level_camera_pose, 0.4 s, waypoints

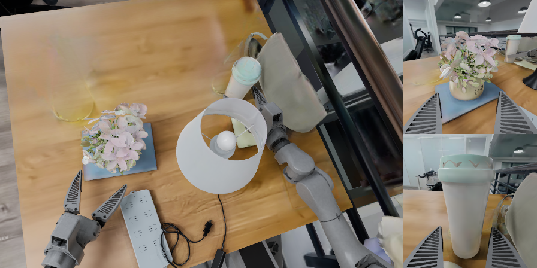R 254 820 467, -40 30 86, 91 0 42, 104. L -166 798 140, 25 33 91, 96 0 -27, 120. Camera 878, 13 93 35, 99 -14 0
R564705367460530586591500542104 L458700285525533591596500473120

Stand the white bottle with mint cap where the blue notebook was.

R562705369460530587591500542106 L459700285526533591596500473120
